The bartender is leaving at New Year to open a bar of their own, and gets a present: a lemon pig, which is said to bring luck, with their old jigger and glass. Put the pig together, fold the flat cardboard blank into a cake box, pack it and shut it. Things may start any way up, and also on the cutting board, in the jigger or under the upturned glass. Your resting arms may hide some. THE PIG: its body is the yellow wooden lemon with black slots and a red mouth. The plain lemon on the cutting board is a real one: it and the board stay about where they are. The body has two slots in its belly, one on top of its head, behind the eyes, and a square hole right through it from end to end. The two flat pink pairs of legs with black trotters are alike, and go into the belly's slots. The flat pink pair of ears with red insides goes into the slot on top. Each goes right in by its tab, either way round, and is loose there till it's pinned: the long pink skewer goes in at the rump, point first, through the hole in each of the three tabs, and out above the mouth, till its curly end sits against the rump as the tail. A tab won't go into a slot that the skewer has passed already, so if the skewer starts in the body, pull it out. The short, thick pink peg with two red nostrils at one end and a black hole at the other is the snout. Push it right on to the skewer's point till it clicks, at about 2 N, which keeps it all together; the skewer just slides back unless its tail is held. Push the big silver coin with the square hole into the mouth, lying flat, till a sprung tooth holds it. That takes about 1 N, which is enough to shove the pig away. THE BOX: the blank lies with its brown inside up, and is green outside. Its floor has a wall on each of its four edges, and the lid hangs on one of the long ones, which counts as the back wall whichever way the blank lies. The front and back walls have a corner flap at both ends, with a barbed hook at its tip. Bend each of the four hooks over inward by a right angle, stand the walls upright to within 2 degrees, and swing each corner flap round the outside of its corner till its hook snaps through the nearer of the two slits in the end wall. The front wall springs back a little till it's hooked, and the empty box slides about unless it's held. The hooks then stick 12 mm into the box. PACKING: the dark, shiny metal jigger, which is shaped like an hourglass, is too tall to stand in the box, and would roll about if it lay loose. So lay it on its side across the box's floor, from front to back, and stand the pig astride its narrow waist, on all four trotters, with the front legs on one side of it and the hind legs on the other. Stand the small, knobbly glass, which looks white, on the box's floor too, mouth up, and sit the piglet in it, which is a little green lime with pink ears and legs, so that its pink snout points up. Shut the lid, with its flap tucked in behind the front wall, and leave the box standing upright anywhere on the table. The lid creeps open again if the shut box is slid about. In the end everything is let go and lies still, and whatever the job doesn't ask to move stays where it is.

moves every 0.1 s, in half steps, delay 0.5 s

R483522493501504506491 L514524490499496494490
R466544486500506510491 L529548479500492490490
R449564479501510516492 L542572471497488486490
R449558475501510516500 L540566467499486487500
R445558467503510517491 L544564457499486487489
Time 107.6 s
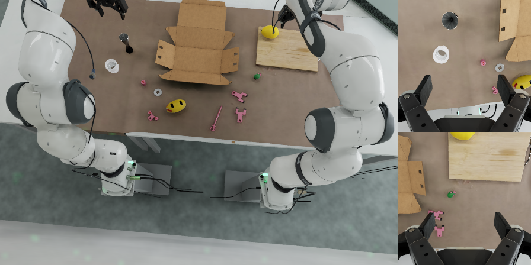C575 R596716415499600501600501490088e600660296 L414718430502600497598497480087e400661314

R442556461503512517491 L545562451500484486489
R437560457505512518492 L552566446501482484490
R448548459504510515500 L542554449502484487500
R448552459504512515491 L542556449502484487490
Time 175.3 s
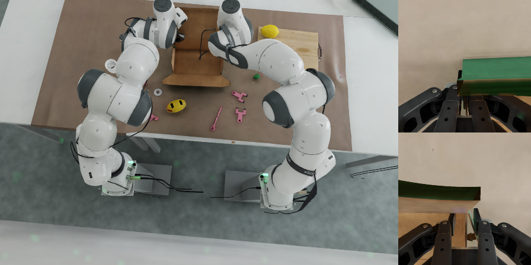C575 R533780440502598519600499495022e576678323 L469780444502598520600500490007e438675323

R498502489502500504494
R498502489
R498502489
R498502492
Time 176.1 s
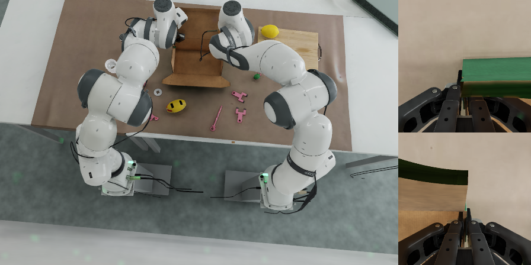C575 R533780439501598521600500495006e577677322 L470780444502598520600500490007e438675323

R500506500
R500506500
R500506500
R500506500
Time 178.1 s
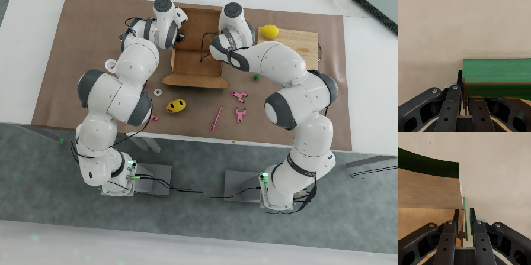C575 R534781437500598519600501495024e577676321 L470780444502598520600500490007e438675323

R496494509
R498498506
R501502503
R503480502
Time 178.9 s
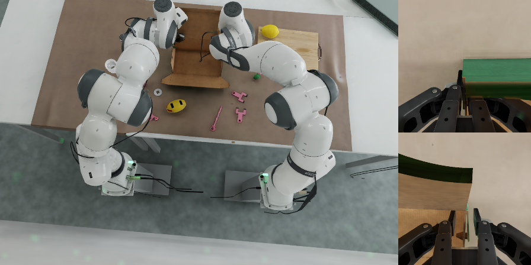C575 R533780438500598520600501495030e577676321 L470780444502598520600500490007e438675323

R507452490
R501454477495514504540
R493444464489528512540
R482434452485540519540
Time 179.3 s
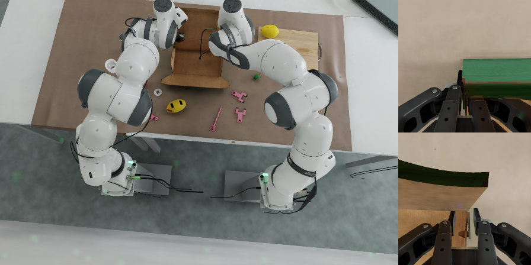C575 R532775439500598520600501495030e577676321 L470780444502598520600500490007e438675323

R473428443483546522540
R467438434481548524531
R462452428480550525518
R459466421480550525505
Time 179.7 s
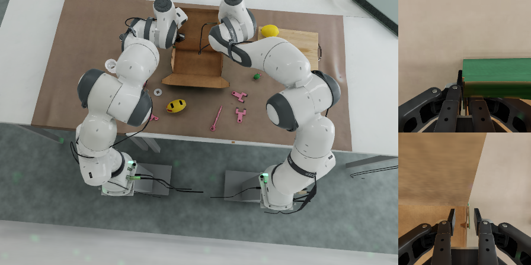C575 R532768439501598519600501492038e578675320 L470780444502598520600500490007e438675323

R457476417480550525500
R457484410479550524500
R459490404479552524500
R462494399480552523500
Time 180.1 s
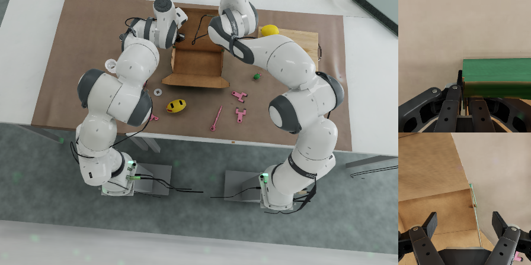C575 R528759433495599511595508470085e579673317 L470780444502598520600500490007e438675323

R463496398481552524500
R464500400481552524500
R468504405483552525500
R472512410483552525500
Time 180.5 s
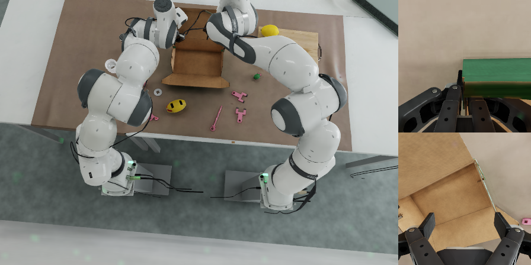C575 R521756424485599504584515447088e580671314 L470780444502598520600500490007e438675323

R474520417483554525500
R478528422483554525500
R482536427483554525500
R487546433484554523500
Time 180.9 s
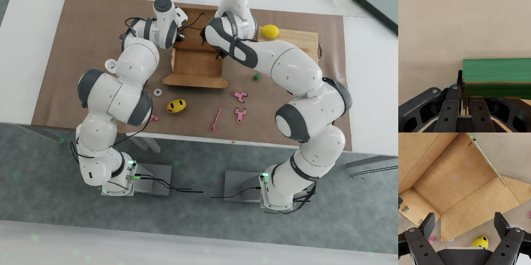C575 R513756413476597498566515427088e582668309 L470780444502598520600500490007e438675323

R492554441484554523500
R497564447484554523500
R501572452483554522500
R505576457484556520500
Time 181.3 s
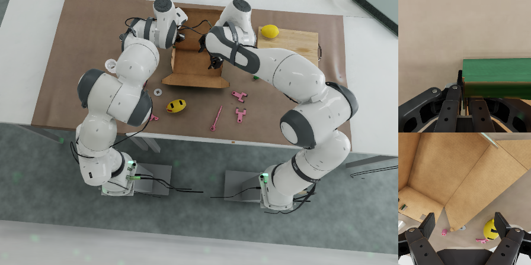C575 R507759404464593496544513411088e584665305 L470780444502598520600500490007e438675323

R505576460482554519500
R509558470489542512500
R512536482494526505500
R514516490499516502500
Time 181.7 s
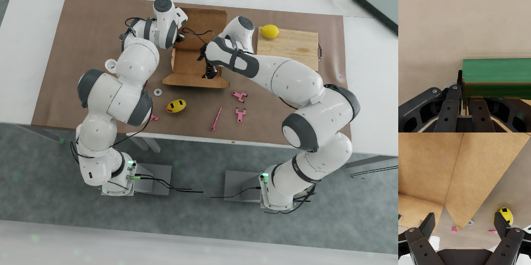C575 R502768398453588497520508402088e584664303 L470780444502598520600500490007e438675323

R513506495502510501500
R513504495502510501500
R513504495502508501500
R513504492501506498500
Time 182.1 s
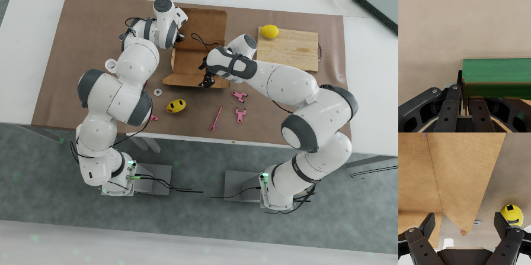C575 R501778393444583501498500400088e583664303 L470780444502598520600500490007e438675323

R510500490
R506494492
R503506492
R502522497
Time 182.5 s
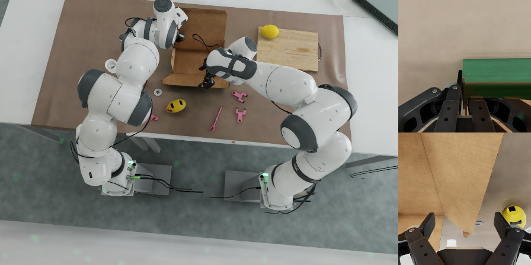C575 R501779393444583503495499400088e583665303 L470780444502598520600500490007e438675323

R501536498
R502544501
R498546506
R496538509
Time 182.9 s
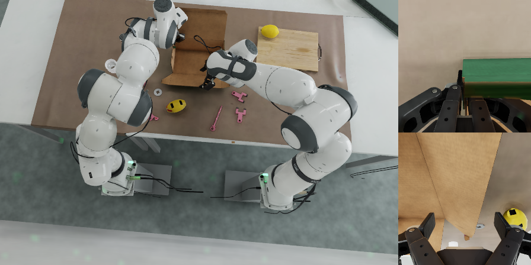C575 R502781393445583504493500400088e583664302 L470780444502598520600500490007e438675323

R494536513
R493532514
R493532514
R493534514
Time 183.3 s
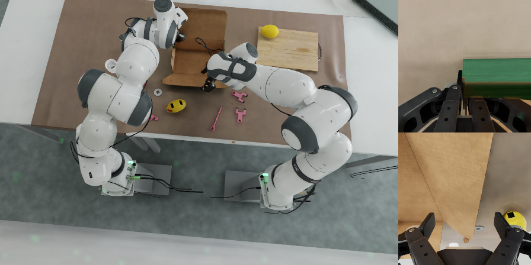C575 R503783391444583505491499400088e583664302 L470780444502598520600500490007e438675323

R494536515
R493532517
R493526517
R492520516
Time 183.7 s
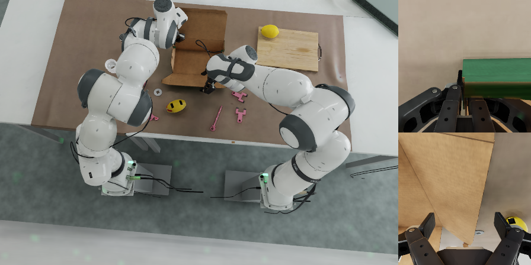C575 R503787391445583505491499400088e582665304 L470780444502598520600500490007e438675323

R490514518
R490512518
R490512518
R493510517
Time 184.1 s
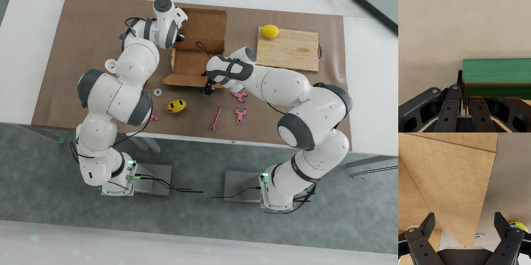C575 R504789390445583505491499400088e581666305 L470780444502598520600500490007e438675323

R495506514
R497502508
hold
R499496497
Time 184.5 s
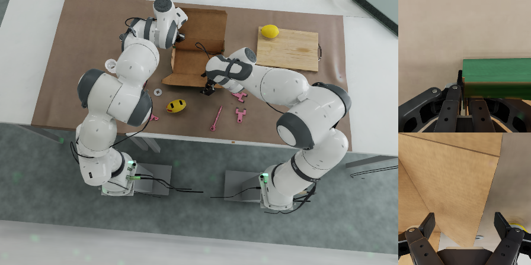C575 R503791391445583504492500400088e580666306 L470780444502598520600500490007e438675323

R501494496
R502496494
R502496494
R502496494
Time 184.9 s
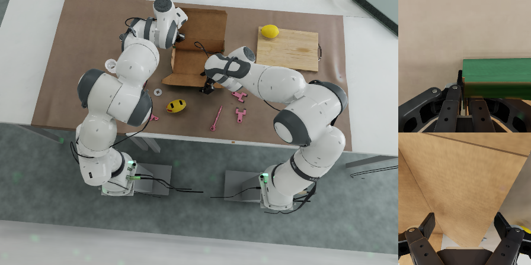C575 R502792393445583504492500400088e579668308 L470780444502598520600500490007e438675323

R503496495
R503496495
R503496495
R504496505
R505496513
R505496521
R505496528
R502482536
R503472541
R504464547
R507460551
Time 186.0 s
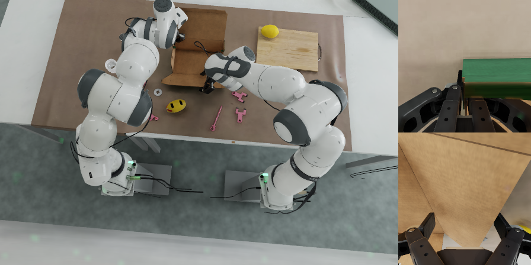C575 R503792394445583505492500400088e579668308 L470780444502598520600500490007e438675323

R508452549499500497467
R508446544499502497467
R511452548493502495460 L502502497
R513460552489502495460 L503502495
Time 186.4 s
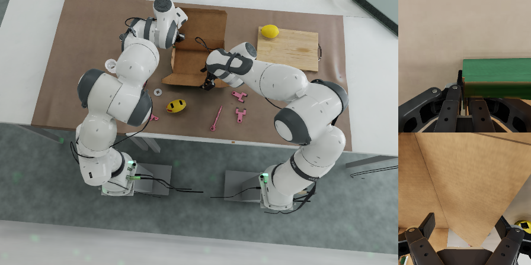C575 R503789397443582504493500400088e580668309 L470780444502598521600500490007e438675323

R512478542490502493460 L503502495
R509494533493502493460 L503502495
R506510523496502492471 L503502495
R505518518497502493486 L503502495
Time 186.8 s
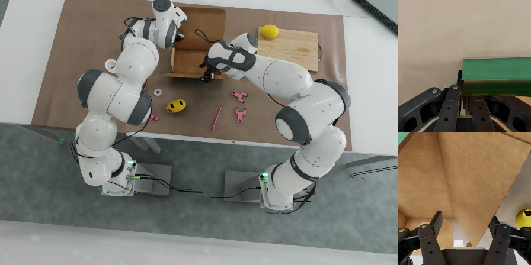C575 R502781402442581503494500400062e581668309 L469780445502598521600500491007e438676324

R504520515497502493495 L503502495
R505520511496502492495 L503502495
R505520506496502492495 L503502495
R504520501497500493496 L503502495
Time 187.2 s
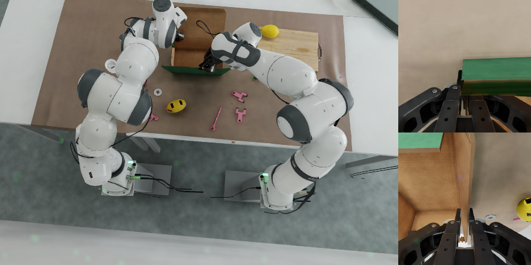C575 R503775406441581501494497400010e582668309 L469780445502598521600500491007e438676324

R503520495 L503502495
R503520495 L503502495
R503520495 L503502495
R503522492 L503502495
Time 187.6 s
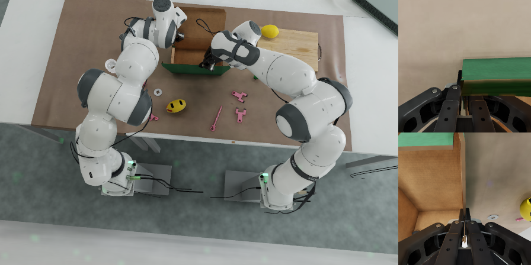C575 R503775409442581501493497400004e582668310 L469780445502598521600500491007e438676324

R502524489 L503502495
R502524489 L503502495
R502524489 L503502495
R502524489 L503502495
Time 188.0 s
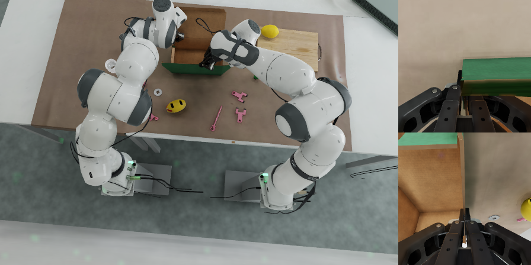C575 R503775409443582501493496400004e582668311 L469780445502598521600500491007e438676324

R502524489 L503502495
R502524489 L503502495
R502524489 L503502495
R502524489 L503502495
R502524489 L503502495
R502524489 L503502495
R502524489 L503502495
R502524489 L503502495
R502524489 L503502495
R502524489 L503502495
R502524489 L503502495500502500523
R502524489 L503502495500502500523
R502524489 L503502495500502500523
R502524489 L502496501500500500512
R502524489 L498488506
R502524489 L498482506
R502524489 L498482506
R502524489 L500482507
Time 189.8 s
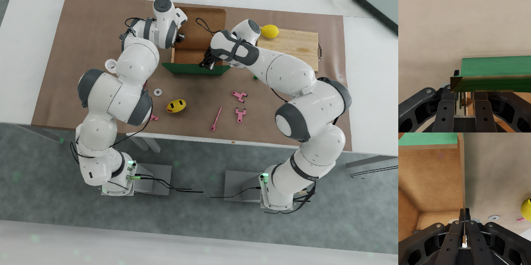C575 R503775409443582501493496400004e582668311 L469781444502598520600500490023e438676324

R502524489 L502486504
R502524489 L503490499
R502524489 L503494495
R503516492 L502472494
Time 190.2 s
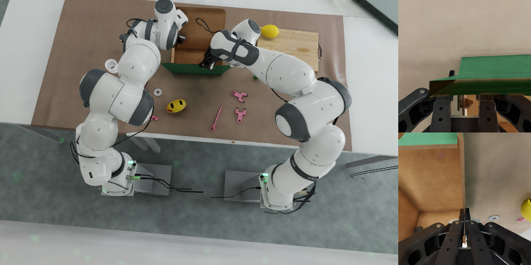C575 R503775409443582501493496400004e582668311 L469782444501598520599501490029e439676324

R502508494 L502450494
R502508494 L501428496
R502508494 L498416496
R502508494 L493440471496484502512
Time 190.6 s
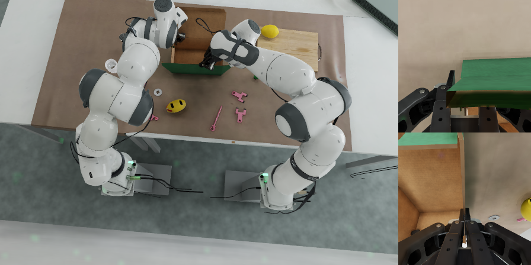C575 R503775409443582501493496400004e582668311 L469780445501598521600501490029e438676324

R502508494 L491466446492466502512
R502508494 L491492424488454499523
R502508494 L492506412486448500512
R502508494 L489514406484446499522
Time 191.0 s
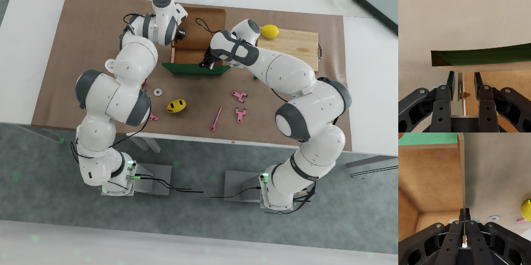C575 R503775409443582501493496400004e582668311 L470774445503598520599499490029e436674322

R502508494 L488512404485446497512
R502508494 L487510406485446497522
R502508494 L486508403485446497512
R502508494 L488508404485446494523
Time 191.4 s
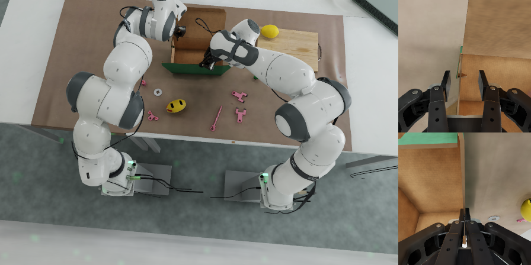C575 R503775409444583501493496400004e581668311 L470767439501599516600498505047e432671319

R502508494 L489506406486448495512
R502508494 L491504428489462495512
R502508494 L494504452493478495500
R502508494 L495502475498490496500
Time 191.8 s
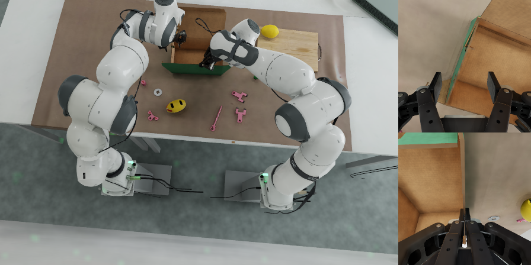C575 R503775409444583501493496400004e581668311 L470768427499600508594499533070e428667314

R502508494 L495502487
R502508494 L497502493
R502508494 L498500496
R502508494
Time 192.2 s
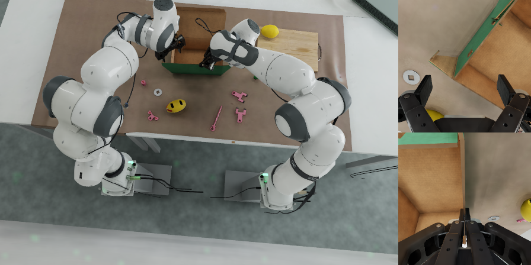C575 R503775409444583501493496400004e581668311 L469768415499600501584500555087e420664312

R502508494
R502508494
R502508494 L502518501
R502508494 L502532501
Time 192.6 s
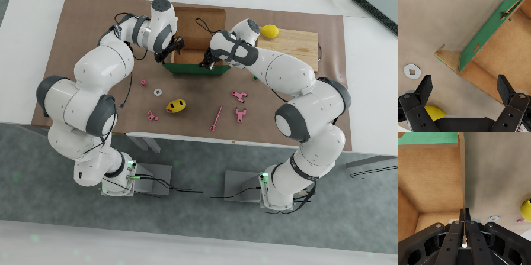C575 R503775409444583501493496400004e581668311 L468769413500600500582500557087e417663312

R502508494 L502542501
R502508494 L503534502
R502508494 L504534505
R502508494 L503532509
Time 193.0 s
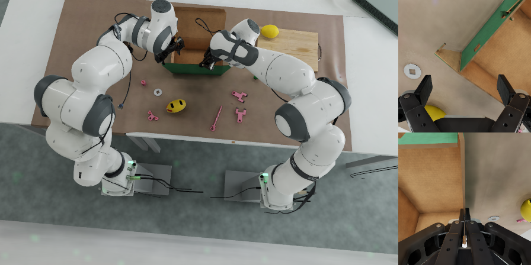C575 R503775409444583501493496400004e581668311 L468769413500600501582500558087e415663312

R502508494 L501532513
R502508494 L499534516
R502508494 L498536518
R502508494 L496536519
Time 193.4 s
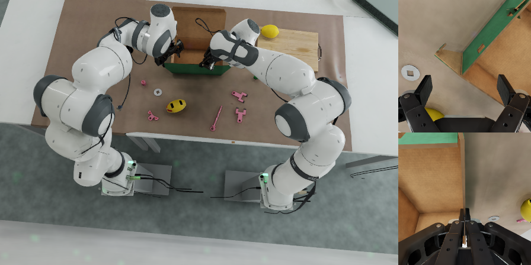C575 R503775409444583501493496400004e581668311 L468772412501600501582499558087e415663312

R502508494 L496536519
R502508494 L496530519
R502508494 L496524519
R502508494 L496520519
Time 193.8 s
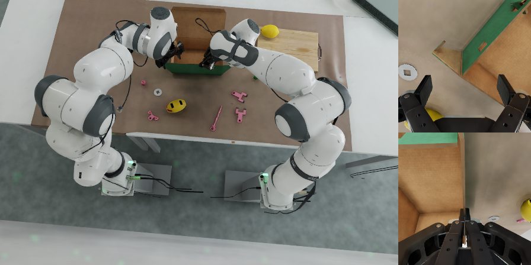C575 R503775409444583501493496400004e581668311 L469775411502600501581498558087e416663312

R502508494 L498518518
R502508494 L498516518
R502508494 L497512515
R502508494 L499506512
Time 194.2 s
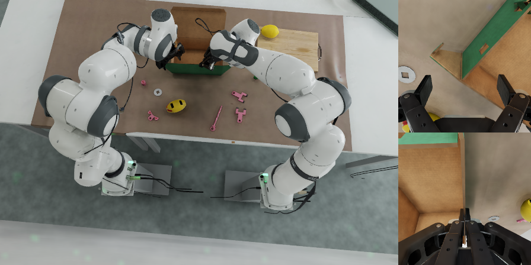C575 R503775409444583501493496400004e581668311 L469777411502600501581498558087e418663312

R502508494 L503502507
R502508494
R502508494
R502508494 L498496496
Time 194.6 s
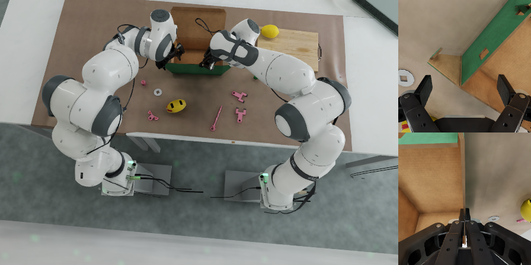C575 R503775409444583501493496400004e581668311 L468779412502600500582498558087e420664313

R502508494 L497496493
R502508494 L497496493
R502508494 L499496494
R502508494 L499496494
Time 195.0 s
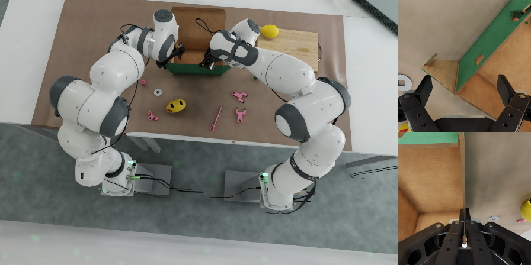C575 R503775409444583501493496400004e581668311 L469780414499600502582499557087e424665313

R502508494 L501496496
R502508494 L499496497
R502508494 L499496497
R502508494 L503496499498516499500
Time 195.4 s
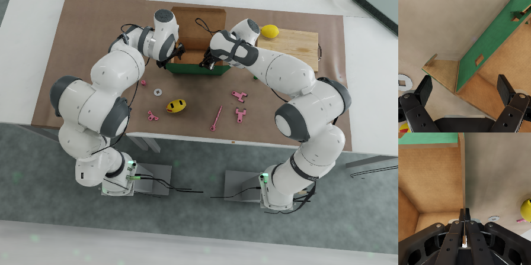C575 R503775409444583501493496400004e581668311 L468780414499600502582500557087e425665313

R502508494 L503496502498532499500
R502508494 L505498506498544499500
R502508494 L509500508498548499500
R502508494 L514500507500550500500
R502508494 L519502508500550500500
R502508494 L519502508502552501495
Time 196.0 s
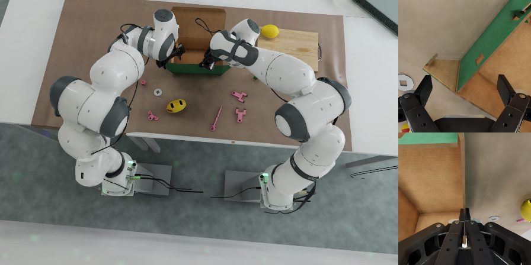C575 R503775409444583501493496400004e581668311 L468780414499600501584500554087e424665313

R502508494 L519502508502552501500
R502508494 L507504507502546501460
R502508494 L497504508501536503464
R502508494 L488506507501530503465
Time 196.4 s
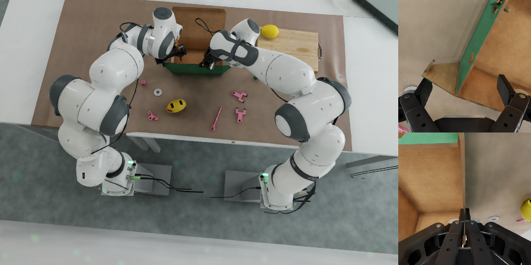C575 R503775409444583501493496400004e581668311 L469779414500600500595500532087e424666314

R502508494 L489504505501520503481
R502508494 L489504505502514501461
R502508494 L491504503502512501465
R502508494 L491504503502508501466
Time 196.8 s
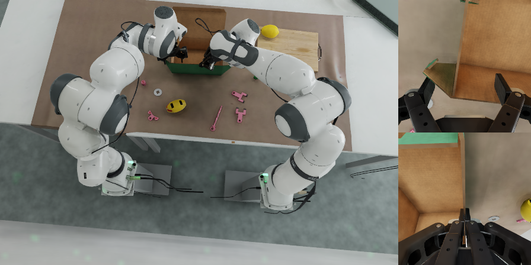C575 R503775409444583501493496400004e581668311 L470779415501600500600499508074e424666314

R502508494 L496504499502506501470
R502508494 L501504498502504501485
R502508494 L503504495503504502488
R503508495 L499504497503502502493
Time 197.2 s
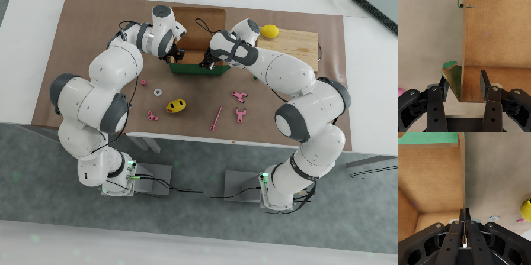C575 R503775409444583501493496400004e581668311 L468779416501600500600499498038e424666315

R503508495 L499504497503502502493
R503508495 L499504497503502502493
R503508495 L499504497
R503508495 L499504497
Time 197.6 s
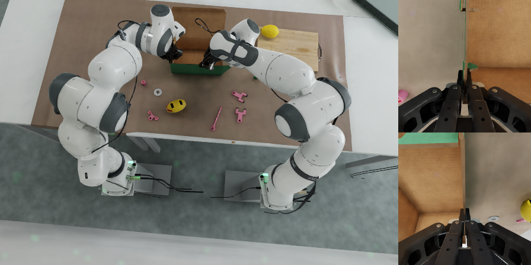C575 R503775409444583501493496400004e581668311 L467779417501600499600499496007e423666315

R503508495 L499504497
R503508495 L499504497
R503508495 L499508497
R503508495 L499510497
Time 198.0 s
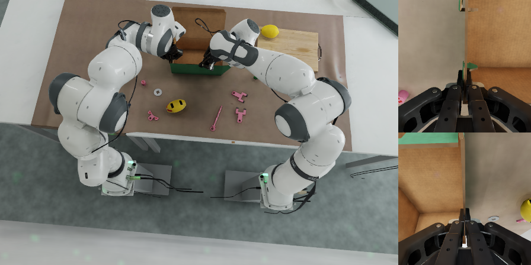C575 R503775409444583501493496400004e581668311 L467779417500600500600500495007e423666315

R503508495 L499510497
R503508495 L499510497
R503508495 L499510497
R503508495 L499510497
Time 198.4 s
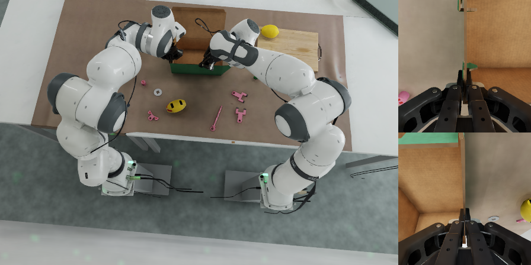C575 R503775409444583501493496400004e581668311 L467779417500600501600500494007e422665315

R503508495 L499510497
R503508495 L499510497
R503508495 L499510497
R503508495 L499510497
R503508495 L499510497
R503508495 L499510497
R503508495 L499510497
R503508495 L499510497
R503508495 L499510497
R503508495498500499526 L499510497
R503508495498500499526 L499510497
R503508495498500499526 L499510497
R499492502501502503513 L499510497
R495474507504502505500 L499510497
R494466508505502506500 L499510497
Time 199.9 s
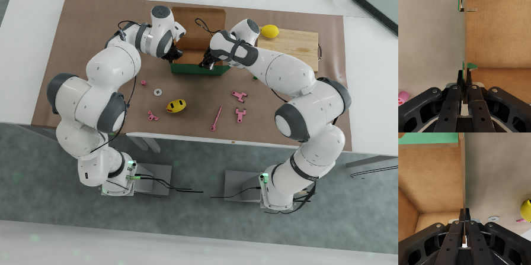C575 R503775409444583501493496400004e581668311 L467779417500600501600500494007e422665315

R495468507504502505500 L499510497
R497474505504502505500 L499510497
R498484503 L499510497
R498494499 L499510497
